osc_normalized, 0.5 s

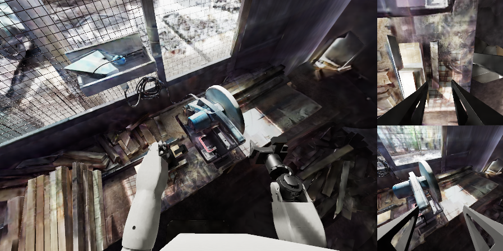R 452 -247 360, 94 1 -35, 0 -100 -1, 89. L 430 154 162, 7 -16 -98, -89 -46 1, 46. Base. Camera 159 57 949, 54 1 -84, 0 -100 -1

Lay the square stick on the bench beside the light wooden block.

[0.000, 0.000, 0.000, 0.000, 0.000, 0.000, -0.98, -0.054, -0.002, 0.006, -0.050, -0.019, -0.018, -0.04, 0.000, 0.000, 0.000]
